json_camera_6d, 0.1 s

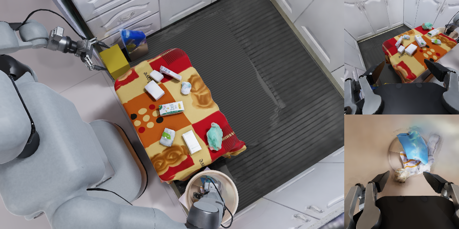R 180 461 1314, 1 26 96, 99 14 -5, 89. L -284 -249 1046, 78 18 60, -6 98 -21, 100. Camera 1700, 0 -21 -98
{"right": {"position": [0.180, 0.461, 1.314], "rotation": [0.151, -0.954, 0.260, 0.989, 0.143, -0.050], "gripper": 0.089}, "left": {"position": [-0.284, -0.249, 1.046], "rotation": [0.619, -0.125, -0.775, -0.063, 0.976, -0.208], "gripper": 0.100}}

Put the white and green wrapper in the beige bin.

{"right": {"position": [0.189, 0.451, 1.252], "rotation": [0.143, -0.937, 0.318, 0.990, 0.138, -0.039], "gripper": 0.090}, "left": {"position": [-0.283, -0.249, 1.046], "rotation": [0.618, -0.125, -0.776, -0.063, 0.976, -0.208], "gripper": 0.100}}
